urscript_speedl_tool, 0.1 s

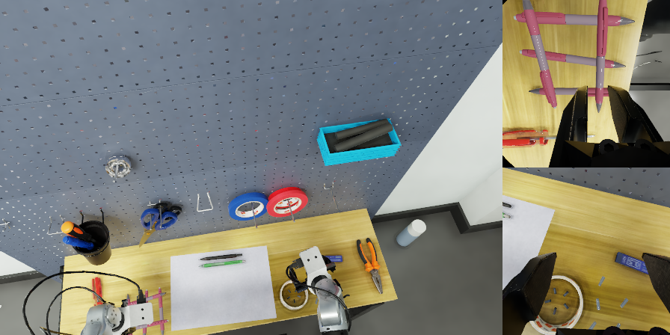R 161 1030 271, -19 71 68, 93 -9 36, 82. L -307 1078 120, 15 99 4, 22 1 -98, 20. Camera 1132, 1 87 49, 100 -1 0

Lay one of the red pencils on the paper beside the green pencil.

speedl(in_tool([0.000, 0.000, 0.000, 0.00, 0.00, 0.00]), a=5) # right
rq_move(0) # right
speedl(in_tool([0.000, 0.000, 0.000, 0.00, 0.00, 0.00]), a=5) # left
rq_move(194) # left
